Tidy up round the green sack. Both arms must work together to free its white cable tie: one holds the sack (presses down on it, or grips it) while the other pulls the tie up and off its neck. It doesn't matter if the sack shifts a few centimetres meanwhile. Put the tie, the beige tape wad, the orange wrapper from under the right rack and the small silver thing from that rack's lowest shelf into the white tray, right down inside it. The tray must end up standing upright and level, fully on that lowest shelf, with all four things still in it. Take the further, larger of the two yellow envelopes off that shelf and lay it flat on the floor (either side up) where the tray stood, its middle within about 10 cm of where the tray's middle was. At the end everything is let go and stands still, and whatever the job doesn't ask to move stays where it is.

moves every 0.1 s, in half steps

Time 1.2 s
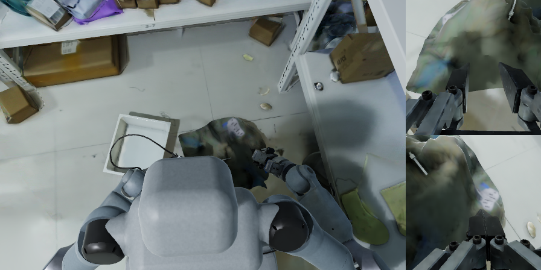C572 R546836339457571556537457583000e611750219 L489835326565566538548504412031e390772223

R462570503503474482500 L587488516497546508500
R468558502503480486500 L577488516497542508500
R474544502501486492500 L567488515496534506500
R480536503502490494500 L555488514495526508500
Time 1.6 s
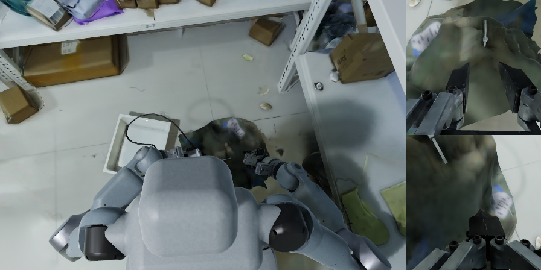C572 R540847340456574551521453586000e612755227 L504833328568571517521502402031e392779247

R484530503502492496500 L545490511495518508500
R486524501500494496500 L539488511495514508500
R494514500 L520496504496508504500
R496504500 L508496505
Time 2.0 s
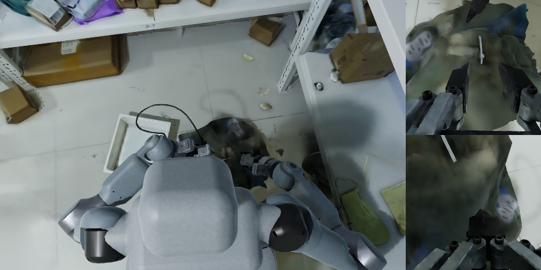C572 R538850340456575550517452586000e610758229 L510831329567574509513500401031e396781259

hold
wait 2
R498518500 L500522502
R494536498 L500544506500504500500
R492550497 L514560505
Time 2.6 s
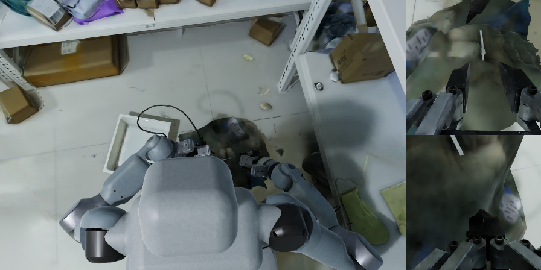C572 R537855340456575550517452586000e609760229 L510837330567574508512500401031e397781260

R492554497 L525564506498502502500
R494546498 L530552504
R494538498 L527542506
R498534494 L522528504
